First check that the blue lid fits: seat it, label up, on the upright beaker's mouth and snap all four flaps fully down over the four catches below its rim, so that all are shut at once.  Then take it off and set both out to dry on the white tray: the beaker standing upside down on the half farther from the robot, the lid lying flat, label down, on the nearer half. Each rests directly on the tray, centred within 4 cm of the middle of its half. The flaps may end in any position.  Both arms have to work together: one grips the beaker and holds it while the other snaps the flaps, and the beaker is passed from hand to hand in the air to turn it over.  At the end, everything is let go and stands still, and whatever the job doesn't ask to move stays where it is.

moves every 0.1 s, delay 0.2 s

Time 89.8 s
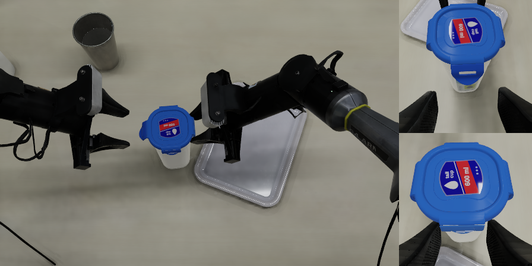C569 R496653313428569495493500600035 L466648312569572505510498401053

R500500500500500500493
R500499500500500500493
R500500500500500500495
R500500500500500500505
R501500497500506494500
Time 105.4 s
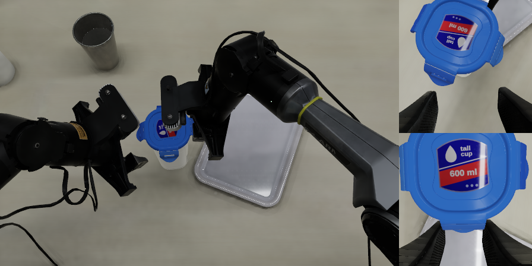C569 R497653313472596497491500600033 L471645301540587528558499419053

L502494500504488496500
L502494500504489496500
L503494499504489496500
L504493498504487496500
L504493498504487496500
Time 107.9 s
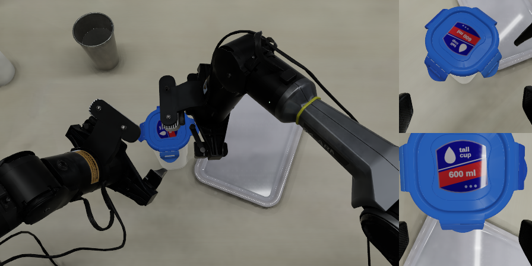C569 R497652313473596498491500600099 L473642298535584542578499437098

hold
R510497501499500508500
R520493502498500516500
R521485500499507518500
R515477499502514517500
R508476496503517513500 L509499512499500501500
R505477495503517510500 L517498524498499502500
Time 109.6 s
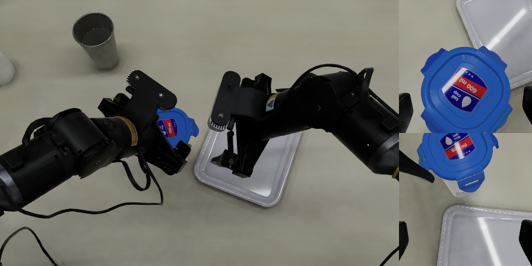C569 R509641307451586515530500596099 L483646311531586540578501437098

R501490499502507504500 L504509506
R501490498502507504500 L504509506
R501490499503506503500 L503510505
R500492500503504502500 L501508503
R499494502503502502500 L500506502
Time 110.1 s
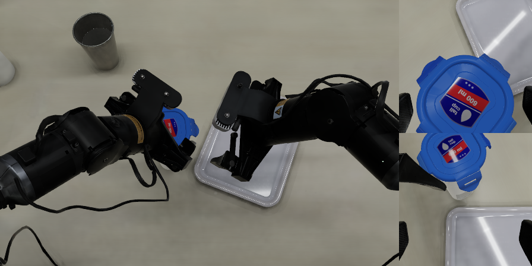C569 R510638305449584520539501592099 L485648313532586540578500437098

R499495502 L500505501
R499496502 L500505501
R499495502 L500505501
R499496502 L500505501
R499497501 L499503501
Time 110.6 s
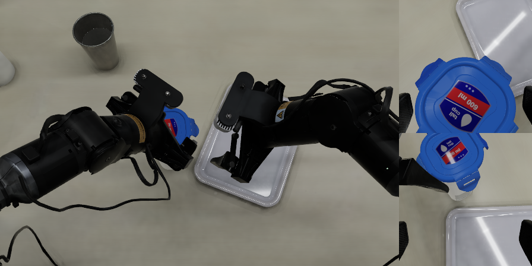C569 R510637306449583522540500592099 L485649313532586540578500437098

hold
hold
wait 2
L500500500500500500491
L501500500500501500491
L500500500500501500482
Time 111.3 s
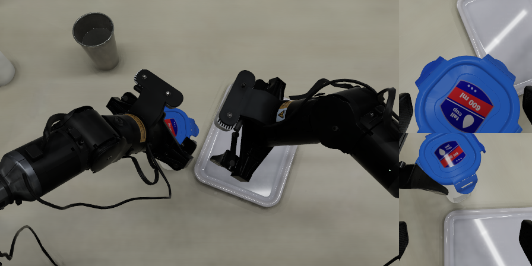C569 R510637306448582523540499592099 L485650313531586540578500438095

L500500500500500500482
L501500500500500500482
L501500500500500499491
L501500500500500500491
R505505499502507500500 L501488500500500500491
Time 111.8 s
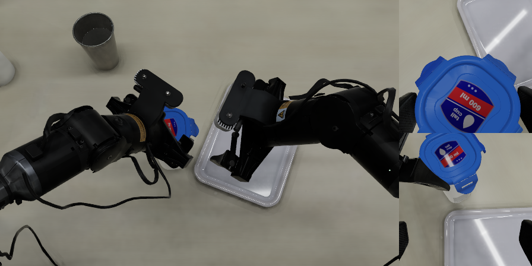C569 R510637306448582523540499592099 L485650313531586540578500438087

R511510499505513500500 L500476500
R513510496507517502500 L501468498497498496490
R513507495509517504500 L501465495495495492490
R507499491509515509500 L503467490492492487490
R503494488509513513500 L505469486490490484490
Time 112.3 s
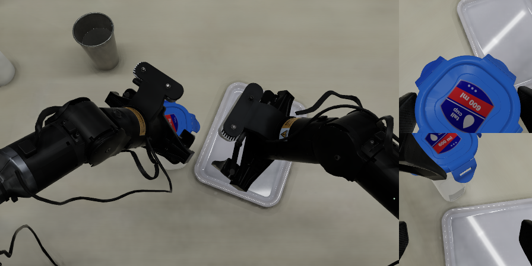C569 R513640303451580536554495584099 L486643313533586538580496440087

R498491487509510516500 L507472481488489482490
R495489487509507517500 L509472478487489481490
R494489488509505518500 L509472476487489480490
R493490489509503519500 L509472475487490480490
R494490488509502521500 L509471474486490480490
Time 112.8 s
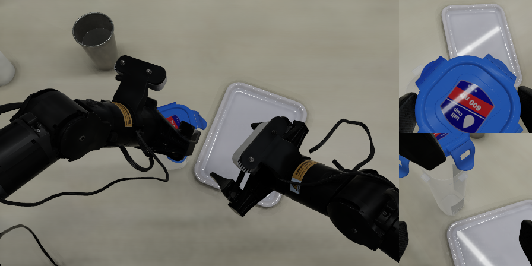C569 R512637297442563552566498576099 L489633307547583530583469455087

R495489487509502522500 L508473473485490481490
R497486486509501524500 L507473472485490481490
R499484485508501525500 L507473473485490481490
R501480483506500526500 L506473473485491481490
R502476482507498525500 L506474473485491481490
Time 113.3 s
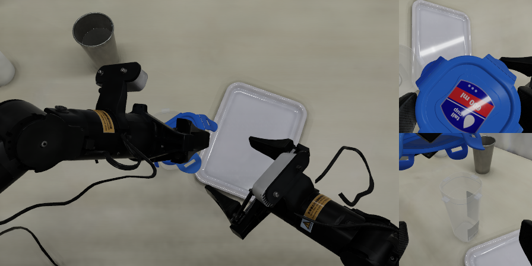C569 R511634291429536560567509574099 L492622298564573524576440476087

R503471481506495525500 L506474473485491481490
R502468479505493524500 L506474474485491481490
R500464478503490523500 L506472476485491480490
R500461479503488522500 L506471476486492480490
R497458480503486521500 L506470477486492479490
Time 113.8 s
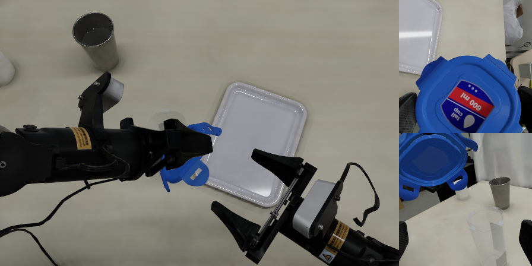C569 R512623283418505557556525579099 L495612289578559521561420501087

R494457478503484520500 L505469478486492479490
R491457479504482518500 L504470479486492479490
R490454482504481518500 L503470479486492480490
R492466488503487512500 L502480485491495486490
R494484493502492505500 L501488491495498492490
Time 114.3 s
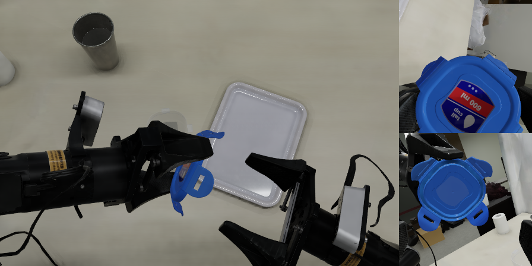C569 R510604275411476539530534589099 L497601281589541521536410524087

R496497500 L500495495499500497490
R497501502 L499497496
R497501503 L499497496
R497501503 L499497496
R498501502 L500497496
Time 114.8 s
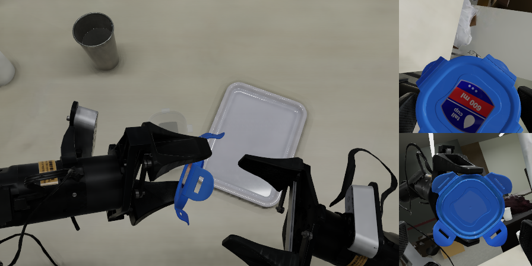C569 R509600273410471533523534591099 L497599280590537522530409530087

R499500501 L500498497
hold
hold
hold
hold
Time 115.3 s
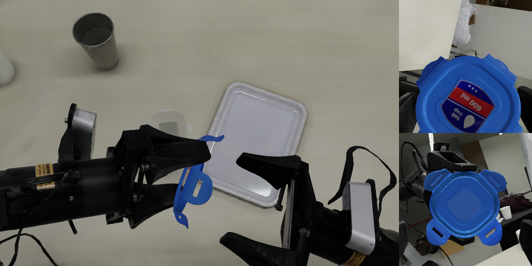C569 R509600273410471533523534591099 L497598279591536521529409529087

R488496505
R479493508499499500500
R475491510
R478493510498500499500
R483496509
R486498507
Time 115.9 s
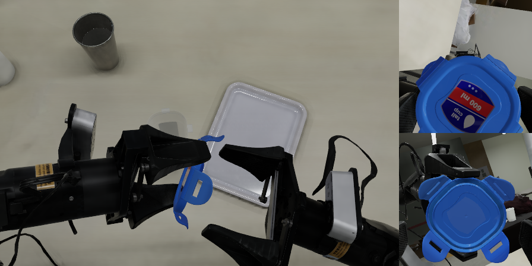C569 R502597276410471531520534592099 L497598279591536521529409529087

R488499505
R490500504
R491501504
R492499504
R491499504
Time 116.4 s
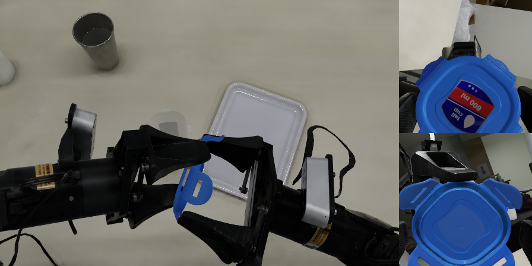C569 R496597278409473531521535591099 L497598279591536521529409529087

R492500504
R494501502
R497502501
R499502501
R499502501
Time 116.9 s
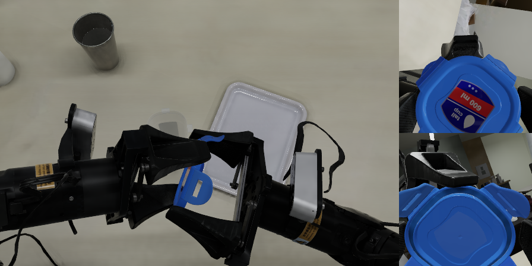C569 R494596279409472531521535591099 L497598279591536521529409529087

R499502501
R499502501
hold
hold
hold
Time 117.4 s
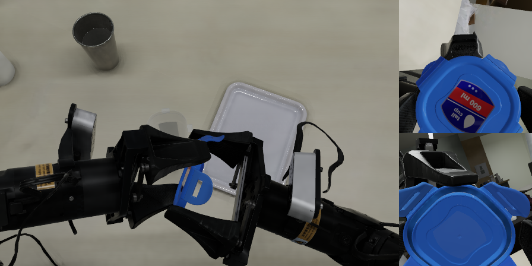C569 R494596279409473532522535591099 L497598279591536521529409529087

hold
hold
R501498498
R501496496
R501496496
R502495497
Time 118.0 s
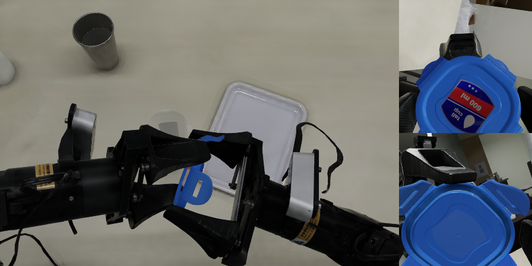C569 R493597279409475532522536591099 L497598279591536521529409529087

R503495498
R503495499
R503495498
R503494498
R502496499
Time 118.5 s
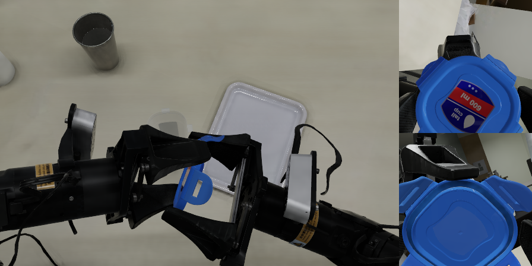C569 R493597279409475532522536591099 L497598279591536521529409529087

R501498499
hold
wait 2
R500500500500500500495
R500500500500500500495
R500500500500500500490
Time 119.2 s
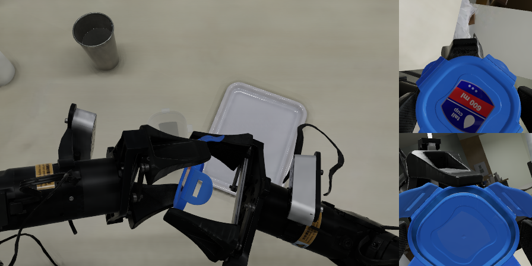C569 R494596279409474532522536591096 L497598279591536521529409529087

R500500500500500500490
R500499500500500500490
R500500500500500500490
R500500500500500500495
R500500500500500500495
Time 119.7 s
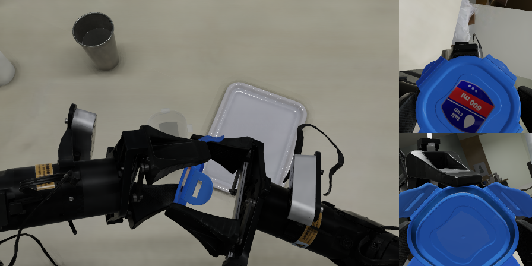C569 R494596279409474532522536591088 L497598278591536521529409529087

R500500500500500500495
R500500500500500500505
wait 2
L500501500500500500514
L500501500500500500513
L500501500500500500509
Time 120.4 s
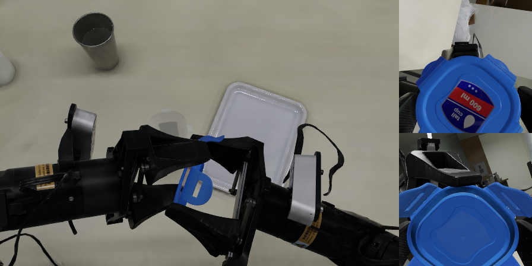C569 R494596279409474532522536591088 L497598279591536521529409529090

hold
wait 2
L486495496
L473489493
L463486488
L475490488
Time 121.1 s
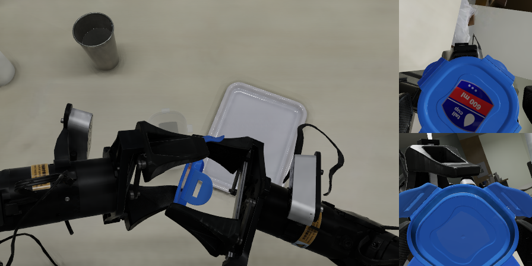C569 R494596279409474532522536591088 L493597279590536523529409529099

L480494493504503507500
L481497501510503513500
R503513505495503496500 L478504508514502517500
R506526511489507492500 L477511512515503520500
R508538515485510488500 L481519516515504521500
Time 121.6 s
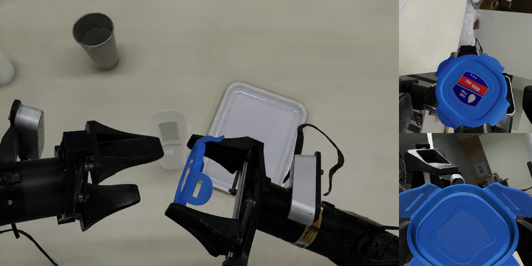C569 R494597279409476534524537590088 L482595280586544526540410519099

R510545516483510486500 L484524519514505521500
R511546516482510485500 L486528520514505521500
R511545515482509485500 L487531522513506521500
R511544515482509485500 L488533523513506521500
R512544516482509485500 L488535522513506521500
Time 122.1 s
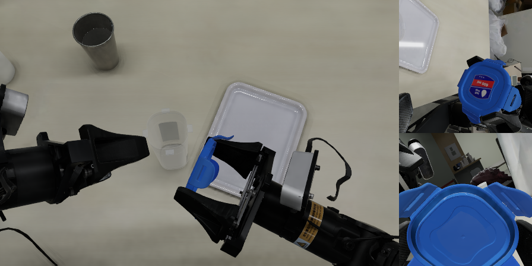C569 R498612286413502549543550575088 L475604286574559533563423496099

R514543516482510486500 L490535520513506521500
R515541517483510486500 L492535518513506520500
R515539518483510486500 L495535517513507520500
R515538518483510485500 L497535515513508520500
R514539517483510485500 L500535513513508520500
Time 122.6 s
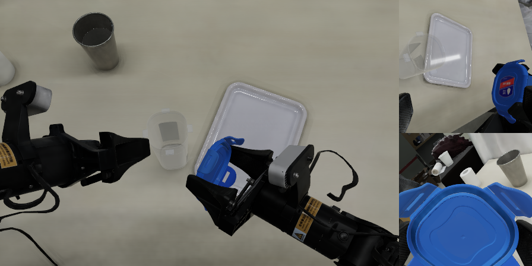C569 R503627290421527556560555558088 L472616293561568539579442478099

R514540515483510484500 L502535512513509520500
R514541515483510484500 L505535513513509519500
R515541515482510484500 L506534514513509519500
R515540514482510484500 L507533515513510517500
R516538513482510484500 L508532516513511516500
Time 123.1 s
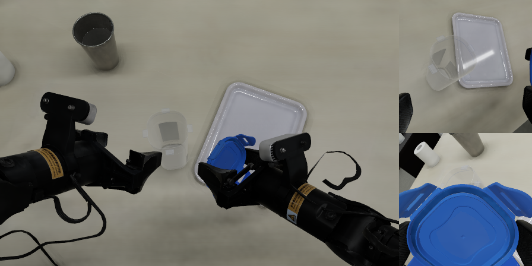C569 R509641296437555555577552536088 L473631297547576545586471457099

R516538512482511484500 L508534516513513515500
R517538512482511484500 L509535516512515515500
R519539513483512484500 L506524511508510510500
R520538513484510483500 L504512506504506506500
R520538512484510484500 L502505503502502502500
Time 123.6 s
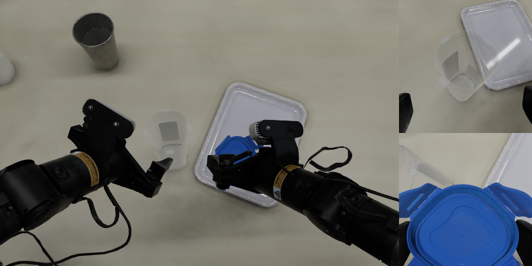C569 R515656301460580545591540510088 L476644303541576551580498440099

R520538511483510484500 L502503501
R518538510482510484500 L502503501
R517537508482511484500 L501504501
R513535507481511485500 L500503501
R511533506481511485500
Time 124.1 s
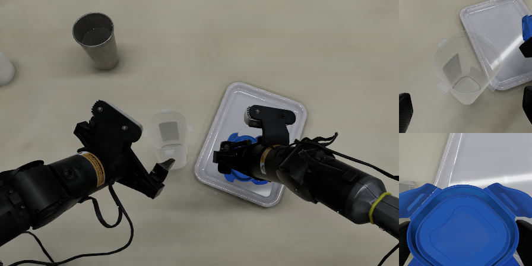C569 R521668305481593530597522495088 L476644303540576551579500439099

R507532504481510485500
R505531502480510486500
R505529499485508489500
R506526498490506493500
R507523497494504495500
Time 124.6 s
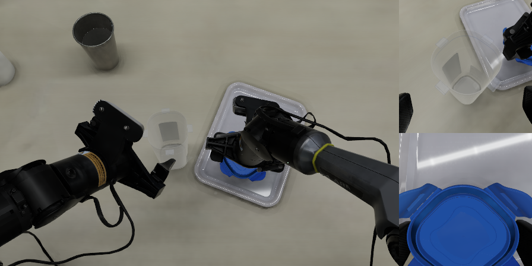C569 R521681307500600508598502480088 L476645303540576551579500438099

R506516498496503497500
R505514499498503498500
R505513500499503499500
R505514500499502499500
R505515499
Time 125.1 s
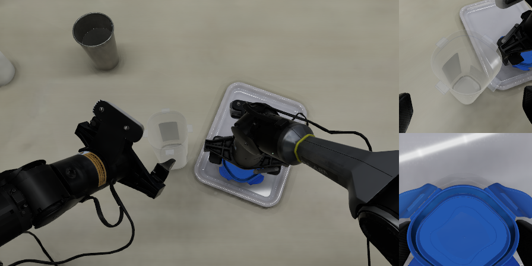C569 R521685307502600505598499479088 L476645303540576551579500438099

R507516497498502498500
R507517497498502498500
R508514497498502498500
R508511497498502498500
R508508497498502498500
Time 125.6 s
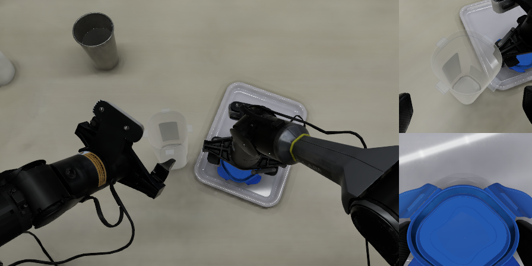C569 R521688307502600505598499479088 L476645303540576551579500438099

R508508497498502498500
R507508497498502498500
R508508497498502498500
R506506497
R504504498
R502502499
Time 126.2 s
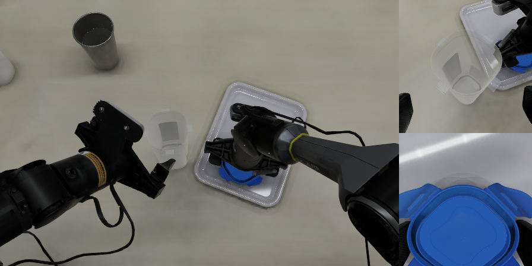C569 R522690307503600503597498477088 L476645303540576551579500438099

hold
hold
hold
R500500500500500500514
R500500500500500500513
R500500500500500499508
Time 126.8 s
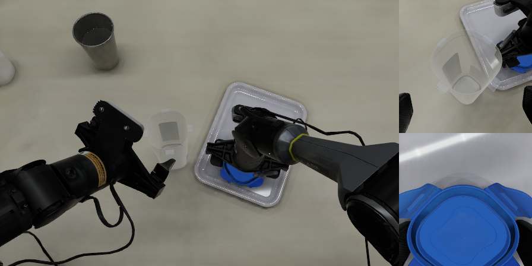C569 R523690306503600503597498477095 L476645303540576551579500438099

hold
hold
hold
R500485500 L508508509
R500470500 L516516519499499500500
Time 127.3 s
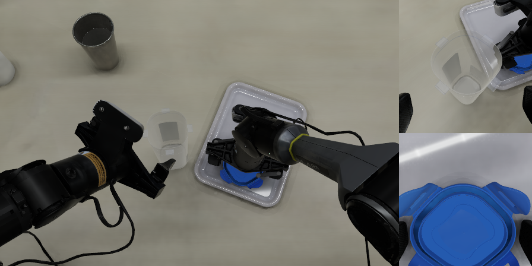C569 R523690306503600503597497476099 L477645303540576551579499438099

R499457500 L522521527
R498464501 L517510523
R502466502503504508500 L515508521503499498500
R505466502504509514500 L514511521503499499500
R506464501505511517500 L511508516
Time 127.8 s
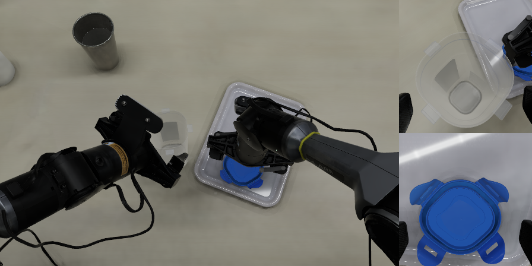C569 R524680307504600504597497475099 L482654309539578549579499439099

R505466501506511516500 L508501510
R502471501506509514500 L505494507
R500475501505508512500 L504493505
R499479501504506510500 L503493505
R498481500504505508500 L503494504
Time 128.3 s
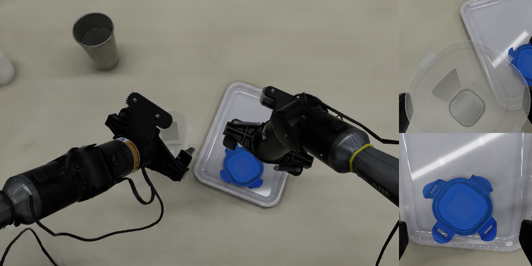C569 R527668307487599511591516462099 L484657312538578550580500440099

R497484500504504507500 L503495503
R497485500503503506500 L501497502
R498486501503504506500 L500498501
R498486501503504506500
R498486500503504506500
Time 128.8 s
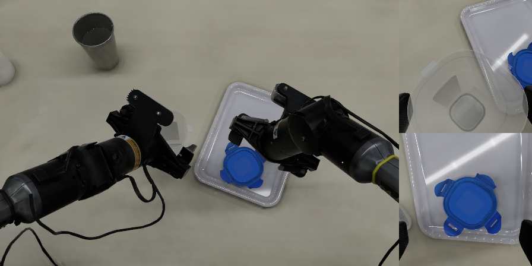C569 R527664307482597516588523458099 L485656313539577551580500440099

R498489500502503505500
R497492501502502504500
R497494501501501503500
R497494501501501503500
R497494501501501503500
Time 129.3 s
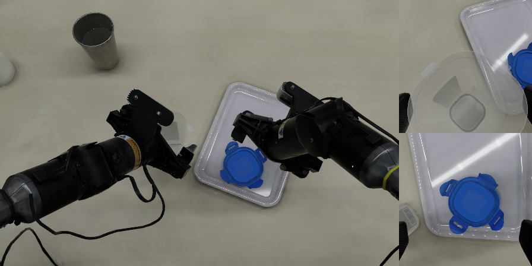C569 R527662307480596518586526456099 L485656313539576551580500439099

R497494501501500503500
R498495501
R499497501
R499498501
hold
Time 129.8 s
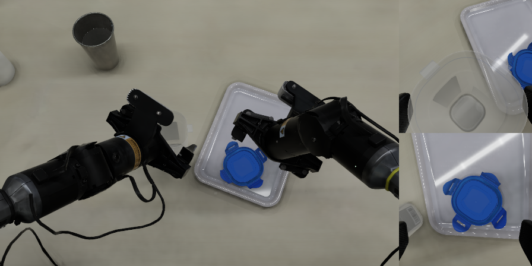C569 R527660307477596518585529455099 L485656313539577551580500440099

hold
hold
L500500500500500500492
L500500500500500500492
L500500500500500500485
L500500500500500500485
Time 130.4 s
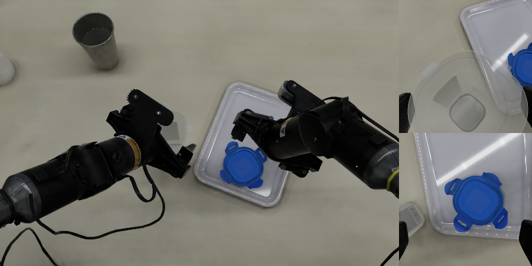C569 R527660307477596518585529456099 L485656313539577551580500440092

L500500500500500500485
L500500500500500500485
L500500500500500500485
L500500500500500500492
L500500500500500500492
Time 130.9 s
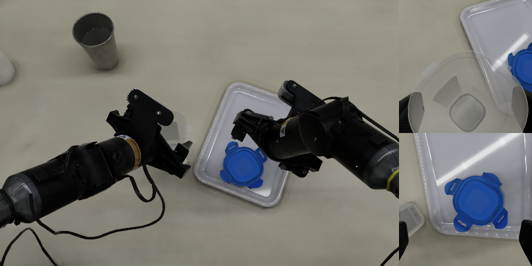C569 R527660307477596518585529456099 L485656313539577551580500440079

R501486499503505506500 L500484500500500499492
R503472499506510511500 L500468500
R505463498507513515500 L502464500501497493490
R505462498507515517500 L503469499502494487490
R505462497506515517500 L504477499501492483490
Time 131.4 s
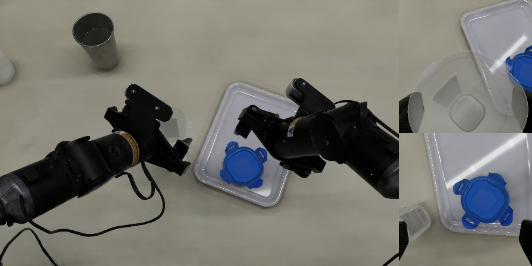C569 R527652307470591527578540452099 L485648313541575552580498440079

R505463497506515517500 L506480499501492480490
R506463497506515517500 L509483499501493480490
R506463498506514518500 L511484499500494479490
R507463498507514518500 L512484499499494477490
R507462498507514518500 L513482499499494475490
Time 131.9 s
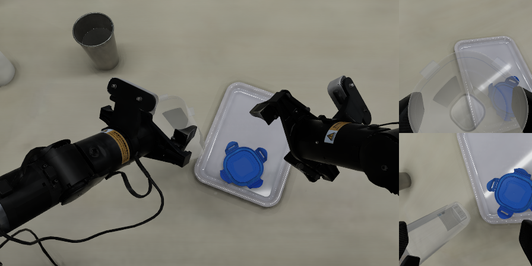C569 R530635307456578545554562444099 L488640313552563557583479449079

R508463498507514518500 L513481500499494475490
R508463499506514518500 L512480501498495475490
R509463499506514518500 L510479502498496475490
R509463499506514519500 L509479502498496475490
R510463500507513519500 L509479501499497476490
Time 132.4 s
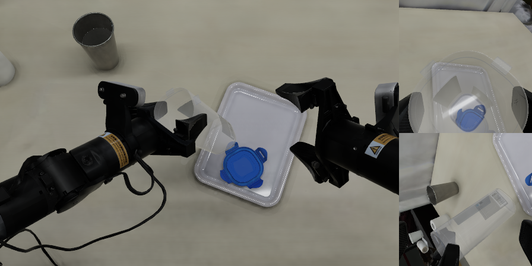C569 R533617306449557564523581446099 L493633314565545561575448459079

R511463500507513519500 L508479501499498476490
R508476500504509513500 L507479502498498476490
R504489501501505507500 L507480503497498475490
R501499501499502503500 L506482503497499476490
L505484504496499477490
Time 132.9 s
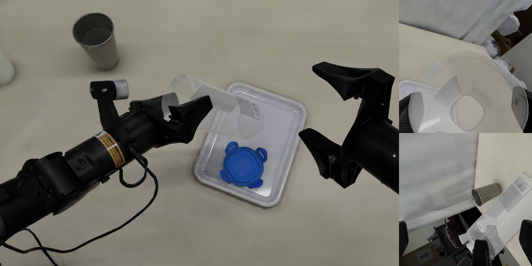C569 R536606306449542575501587451099 L496624316573525564558427463079

L504483504496498476490
L503483504496498476490
R500502501 L502489503497499484490
L503491501497500485490
L504492499497501486490
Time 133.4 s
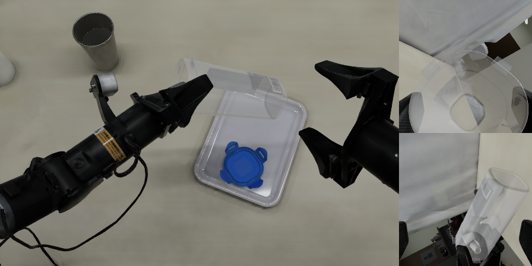C569 R536605306449542575499587451099 L498616318575504565533411468079

L504491498497501485490
L503495497498501489490
L505497496498501491490
L505498495498502491490
L506496494498502490490
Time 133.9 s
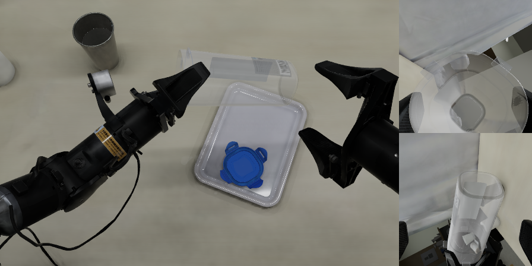C569 R536606306449542575499587451099 L498612318575495566520406471079

L506495494498502489490
L506496494498502491490
L504499495498502494490
L503502496498502497490
L502504497
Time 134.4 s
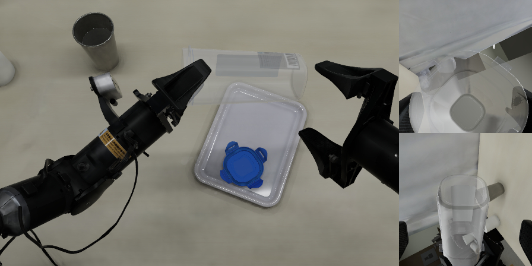C569 R536606306449542575499587451099 L500609317574488566508404473079

L502504497
L503504497
L503504497
L502503497
L502502497
